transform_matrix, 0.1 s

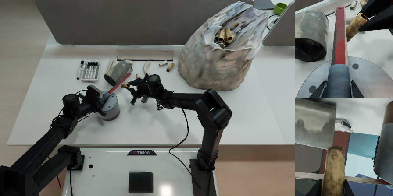R 356 69 127, 46 81 -35, -89 43 -17, 23. L 280 183 132, 72 -55 -42, -62 -78 -4, 26. Camera -158 -18 879, 51 -1 -86, 0 -100 1
right matrix: -0.019 -0.885 0.465 0.356 -0.391 0.435 0.811 0.069 -0.920 -0.166 -0.354 0.127; gripper: 0.023
left matrix: 0.303 -0.619 0.725 0.280 -0.287 -0.785 -0.550 0.183 0.909 -0.041 -0.416 0.132; gripper: 0.026

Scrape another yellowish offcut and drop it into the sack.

right matrix: -0.021 -0.885 0.464 0.356 -0.391 0.435 0.811 0.069 -0.920 -0.165 -0.355 0.127; gripper: 0.000
left matrix: 0.341 -0.636 0.692 0.273 -0.287 -0.771 -0.568 0.180 0.895 -0.005 -0.446 0.123; gripper: 0.000
